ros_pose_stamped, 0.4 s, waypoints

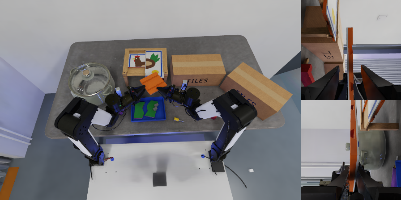R 321 -19 165, 49 87 0, -1 0 -100, 8. L 326 58 165, 61 -79 0, 0 0 100, 30. Camera -117 22 862, 47 0 -88, -3 -100 -2
right_pose: {position: {x: 0.3207, y: -0.0195, z: 0.1647}, orientation: {x: -0.684, y: 0.182, z: -0.176, w: 0.684}}
right_gripper: {position: 0.0081}
left_pose: {position: {x: 0.3262, y: 0.0576, z: 0.1648}, orientation: {x: 0.668, y: 0.228, z: 0.226, w: 0.671}}
left_gripper: {position: 0.0301}

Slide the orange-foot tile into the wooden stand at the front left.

right_gripper: {position: 0.0000}
left_pose: {position: {x: 0.3367, y: 0.0453, z: 0.1641}, orientation: {x: 0.668, y: 0.232, z: 0.229, w: 0.669}}
left_gripper: {position: 0.0304}
